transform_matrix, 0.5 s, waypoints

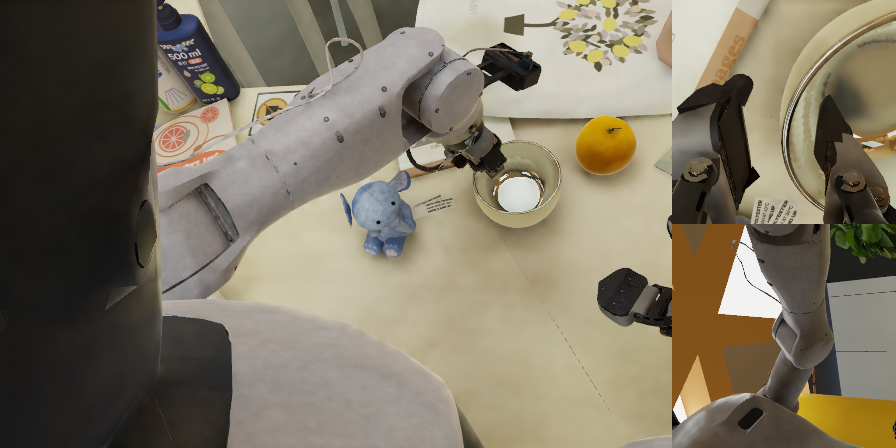R 299 -249 210, 54 79 28, -9 39 -92, 120. L 502 -94 49, 19 -16 -97, -65 -76 0, 29. Camera 5 -181 852, 43 30 -85, 14 -95 -27
right matrix: 0.835 -0.095 0.543 0.299 -0.471 0.389 0.792 -0.249 -0.286 -0.916 0.280 0.210; gripper: 0.120
left matrix: 0.735 -0.651 0.188 0.502 -0.632 -0.759 -0.158 -0.094 0.246 -0.003 -0.969 0.049; gripper: 0.029

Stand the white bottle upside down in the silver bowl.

right gripper: 0.121
left matrix: 0.736 -0.651 0.185 0.502 -0.630 -0.759 -0.166 -0.097 0.249 0.006 -0.969 0.051; gripper: 0.035
